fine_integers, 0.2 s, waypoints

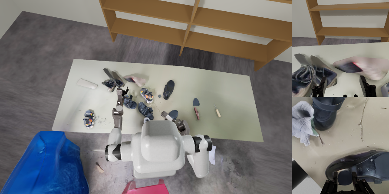R 216 -152 101, 26 24 -94, 65 -76 -1, 30. L 578 235 196, 95 -14 -28, -16 -99 -4, 70. Camera -2 49 1435, 35 -2 -94, -9 -100 -2
21596,-15242,10050,-27854,-10190,-4917,3004,57795,23498,19572,24484,-2342,18501,7020

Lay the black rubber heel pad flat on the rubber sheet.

21657,-15540,10374,-27950,-10185,-4920,2336,57795,23498,19572,24484,-2342,18501,7020
